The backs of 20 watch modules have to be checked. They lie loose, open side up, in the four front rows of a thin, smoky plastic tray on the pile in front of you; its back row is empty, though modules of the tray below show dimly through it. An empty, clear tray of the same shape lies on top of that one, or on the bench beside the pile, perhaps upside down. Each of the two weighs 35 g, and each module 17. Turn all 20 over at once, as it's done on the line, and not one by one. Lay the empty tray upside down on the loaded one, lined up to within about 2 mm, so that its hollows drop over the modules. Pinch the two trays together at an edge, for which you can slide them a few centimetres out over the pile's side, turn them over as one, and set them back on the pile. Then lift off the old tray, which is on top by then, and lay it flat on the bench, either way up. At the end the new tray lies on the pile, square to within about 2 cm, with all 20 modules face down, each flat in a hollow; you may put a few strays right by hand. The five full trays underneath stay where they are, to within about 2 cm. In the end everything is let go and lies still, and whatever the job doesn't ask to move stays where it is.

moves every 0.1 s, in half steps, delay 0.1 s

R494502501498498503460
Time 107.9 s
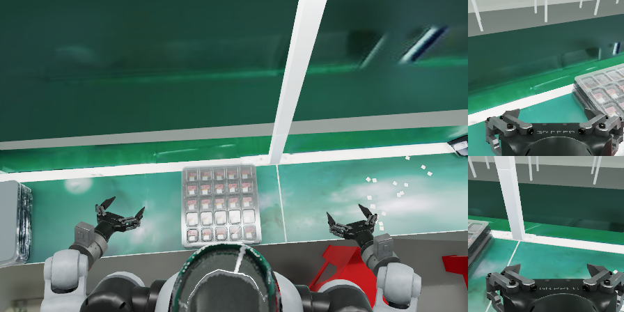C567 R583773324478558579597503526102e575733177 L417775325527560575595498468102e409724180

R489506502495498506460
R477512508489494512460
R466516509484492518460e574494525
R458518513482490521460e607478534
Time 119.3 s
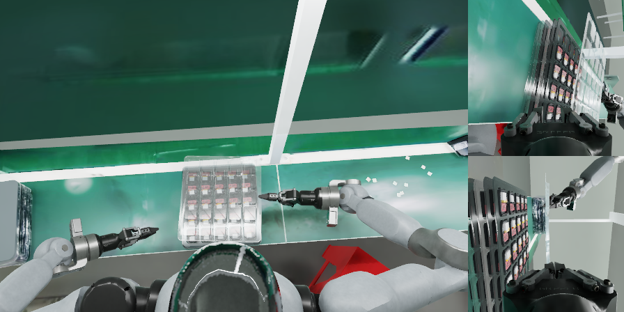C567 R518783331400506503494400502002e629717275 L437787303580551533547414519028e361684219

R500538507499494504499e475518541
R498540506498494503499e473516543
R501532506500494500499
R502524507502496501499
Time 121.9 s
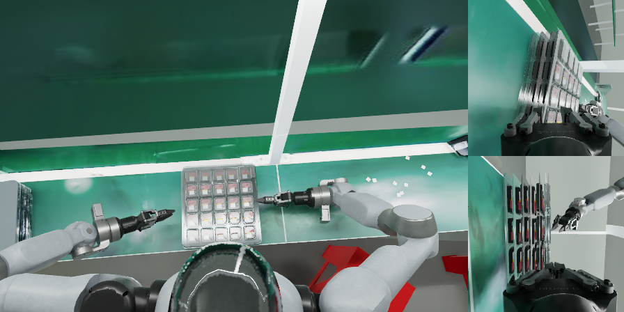C567 R516801333400502494498400501002e615726291 L449796321581546537542411518028e357684259

R500502500 L508514509498498499500
L503508502
L503506502
L504506505
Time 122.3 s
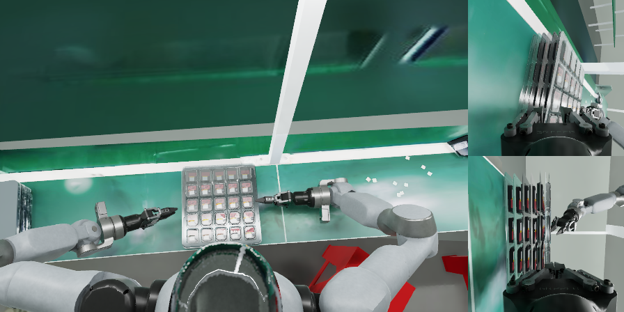C567 R516801333400502494498400501002e615726292 L450798322581546537541411519028e358683268

L507506508
L507506508e510496540
Re497494510 L506506509e512494544
Re496492512 L504506505
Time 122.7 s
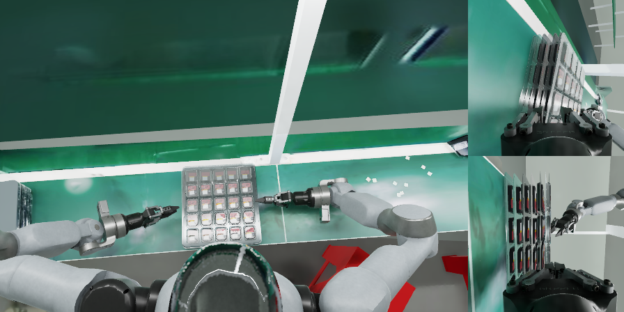C567 R516801333400501494499400501002e615726292 L451799324581545537541411519028e359683274

L502504501
hold
hold
hold
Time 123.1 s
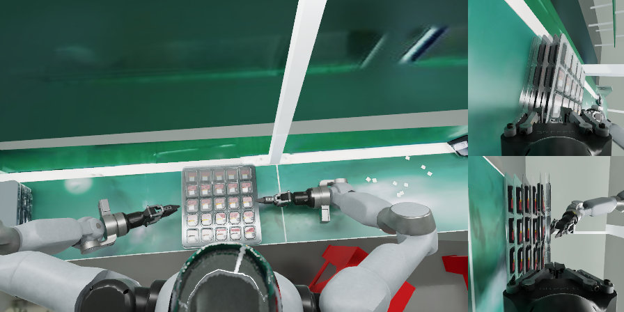C567 R516801333400501494499400501002e614725293 L451799325581546537541411519028e360682277

R502500501500500500514
R502500501500500500509
R500500500500500500506
hold
hold
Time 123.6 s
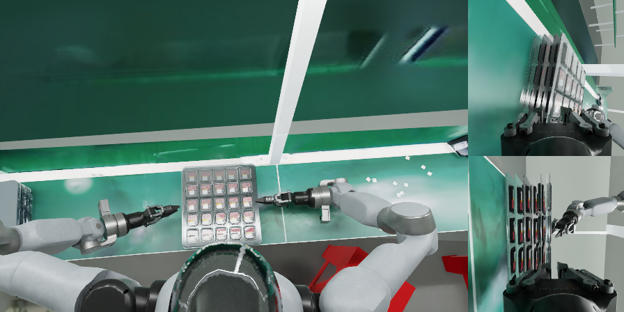C567 R517801333400502494498400501010e614725293 L451800325581546537541411519028e360682277

hold
R502498501
R504498501
R514500501
R522500501
R523504490498502499523 Le505496516
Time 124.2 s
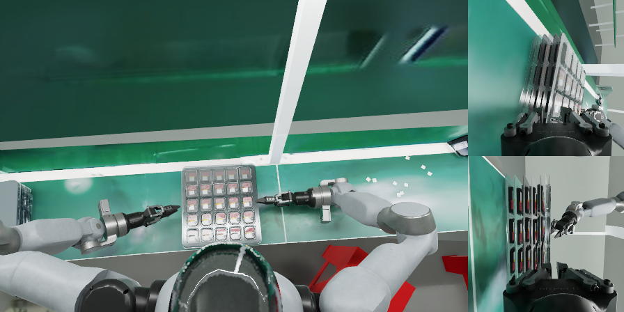C567 R518801332400501494499400501010e615725293 L452800325581546537541411519028e360682277

R520506480498502499523 Le507496518
R509508472498500499517
R501508471500500500505 L501500498
R499504482 L513498500
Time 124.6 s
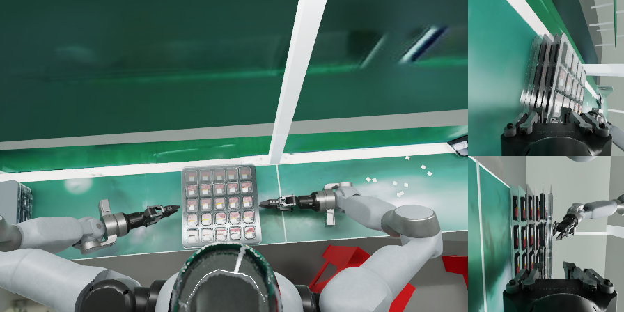C567 R520802329400502494498400501032e616725291 L452800325581546537542411519028e361682279

R499504492 L523500500
L528500499
L530500500
L530498500e514502535
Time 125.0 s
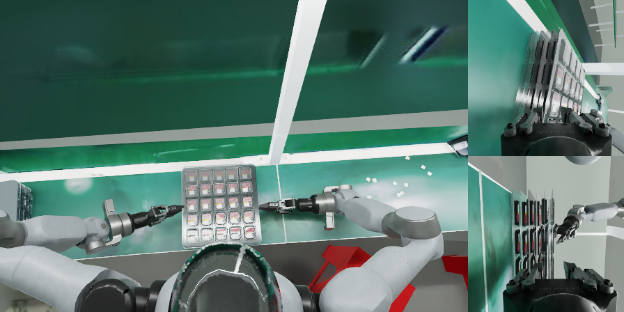C567 R520802327400502494498400501032e617725290 L456800325581546537542411519028e362682282

L530498500e515502536
L530498497
L500500500
L500500500500500500500
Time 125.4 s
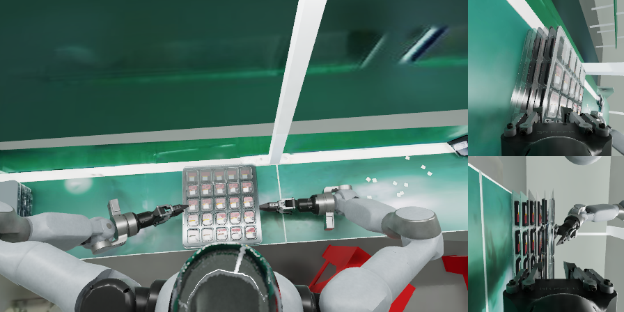C567 R520803327400502494498400501032e617725290 L459800326580546538542411520028e364682285

L490504500
L492500501
L492500501
hold
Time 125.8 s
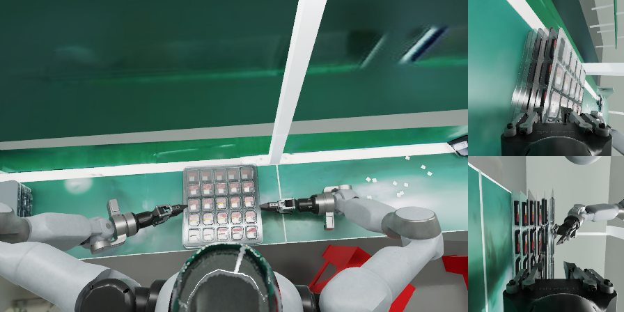C567 R520802327400502494498400501032e617725290 L458800325580546538542411520028e363682285

hold
L494496498
L491494498501502498500
L493494500
L499498502
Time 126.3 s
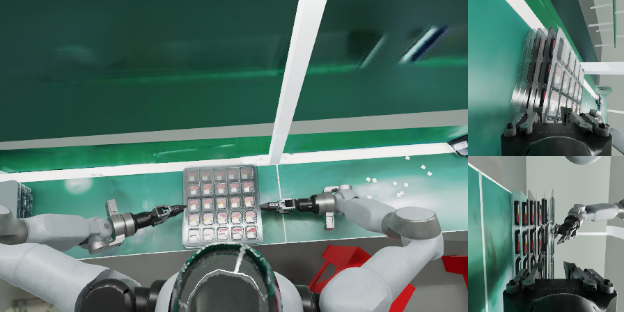C567 R520802327400502494498400501032e617725290 L457799325581545537541411519028e363682284

L507500500
L510500500e509498522
L513500500e510498523
L513500500
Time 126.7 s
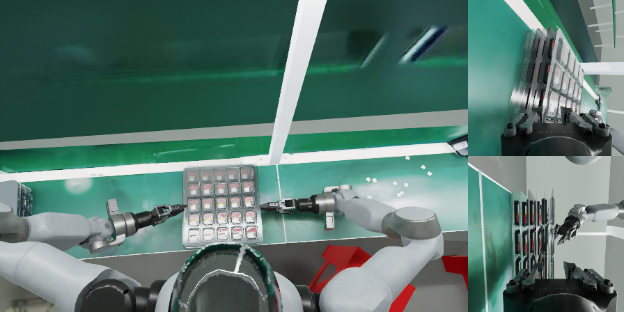C567 R520802327400502494498400501032e617725290 L458799325581546537542411519028e364682286

L513500500
L510498500
L510500500
L512500501
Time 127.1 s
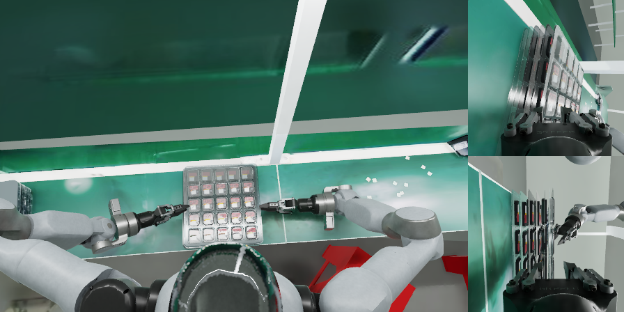C567 R520802327400502494498400501032e617725290 L460799325581546538542411519028e365681288

L517498500e510500523
L516496499e512498521
L515498496
L515498496
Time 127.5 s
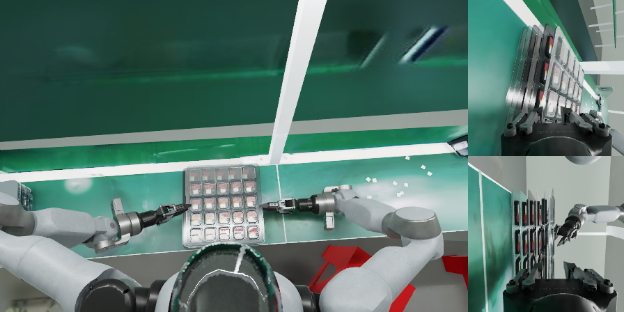C567 R520802327400502494498400501032e617725290 L461799326580546538542411519028e366681290

L518496496
L515496496
L517498498
L517498498
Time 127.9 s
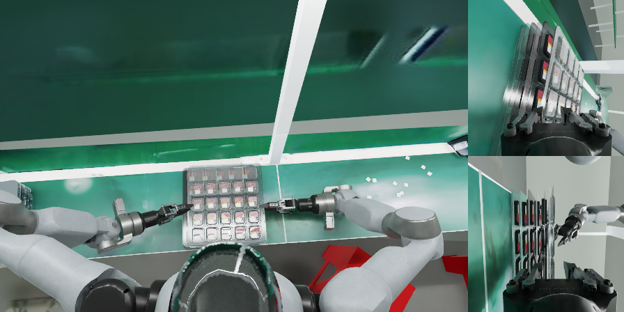C567 R520802327400502494498400501032e617725290 L463799326580546538542411519028e367682292

L520498497
L515498496
L515498496
L517498498
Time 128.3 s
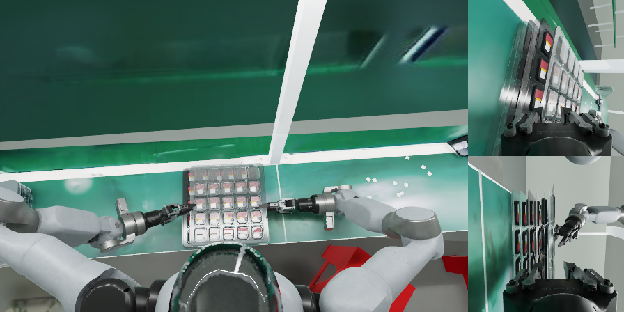C567 R520802327400502494498400501032e617725290 L465799326580546538542411519028e367682293

L520498497
L515498496
L514498495
L516498495
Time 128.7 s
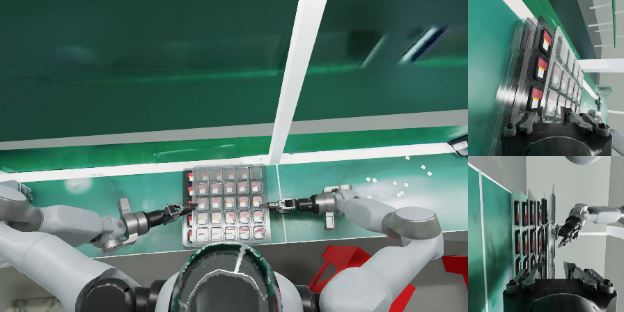C567 R520802327400502494498400501032e617725290 L467799326580546538542411519028e368683294

L500500500
L500500500
hold
hold
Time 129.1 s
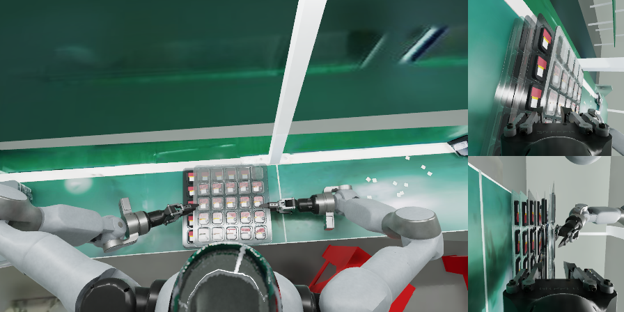C567 R520802327400502494498400501032e617725290 L468799326581546537541411519028e368683294

hold
L506500502
L510500500
L508500499
L513498500
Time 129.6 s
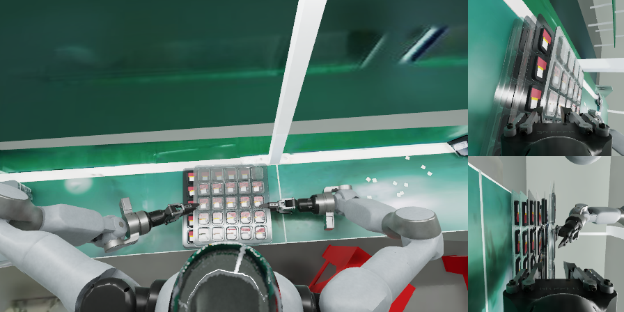C567 R520802327400502494498400501032e617725290 L468800327581546538542411519028e369683295

L516496499
L514496498
L510496497
L507498498
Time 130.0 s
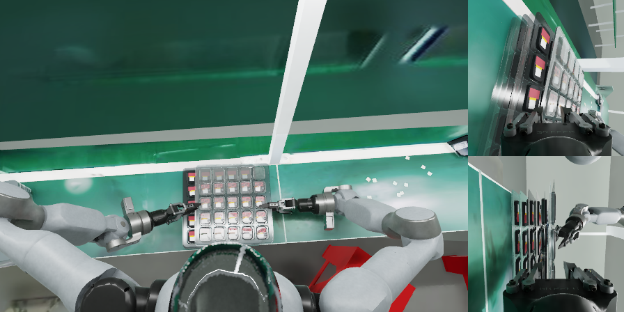C567 R520802327400502494498400501032e617725290 L470800327580546538542411519028e369683296

L507498498
L505498496
L505498496
L505498496
L505496496
L505496496
R500500500500500500468 L505498496
R500500500500500500468 L504498498
R500500500500500500479 L504498498
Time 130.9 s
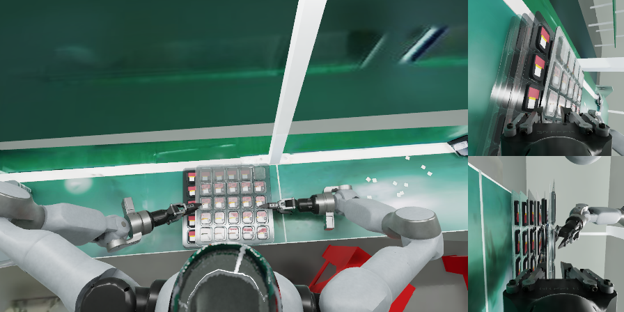C567 R520803327400502494498400501015e617725290 L470799327580546538542411519028e369683296

R500500500500500500486 L502498497
R500500500500500500486 L502498497
R500500500500500500486 L504498498
L504498498
L504498498
L502498497
L502498497
L504498498
L504498498
L502498497
L502498497
L497496498
L492496497
R500498500 L475492494
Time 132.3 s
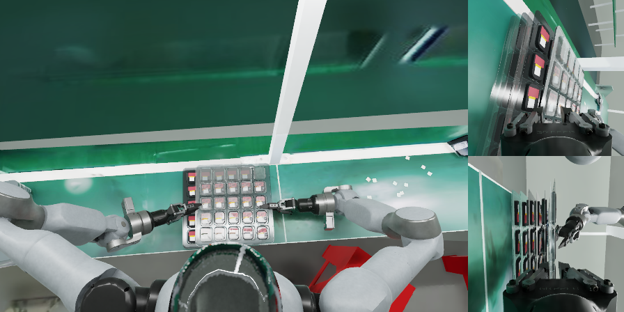C567 R520802327400502494498400501015e617725290 L470799326581546537542411519028e369683295

R500496500 L459490492
R498484499 L441486489
R498472499 L432482484
R500472500 L448488489
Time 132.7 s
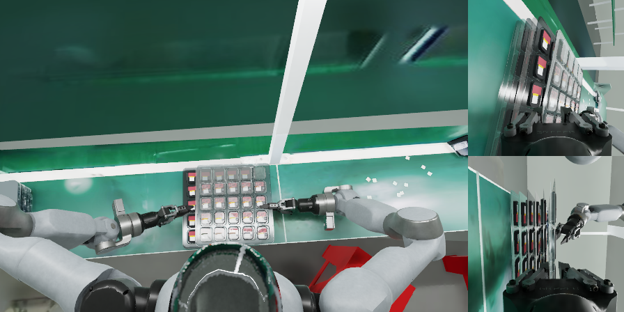C567 R520801327400503494497400501015e619722289 L460796323581545536541411519028e364679286

R497450500500504497490 L452488487
R497428500499508492490 L444480481
R497430500 L455488487e483484442
R491428498501506498490 L471490496e495484476
